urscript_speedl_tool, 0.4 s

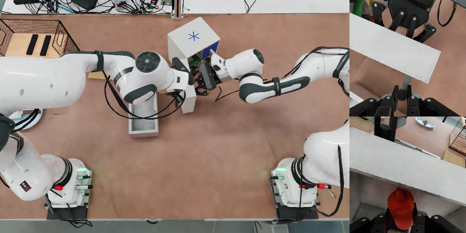R 63 913 484, -78 62 -6, -33 -33 89, 34. L 5 838 410, 24 96 17, 57 -1 -82, 17. Camera 1044, 0 94 34, 100 0 0

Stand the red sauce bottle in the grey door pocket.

speedl(in_tool([-0.001, -0.001, -0.001, 0.00, 0.00, 0.00]), a=5) # right
rq_move(255) # right
speedl(in_tool([0.000, 0.000, 0.000, 0.00, 0.00, 0.00]), a=5) # left
rq_move(255) # left
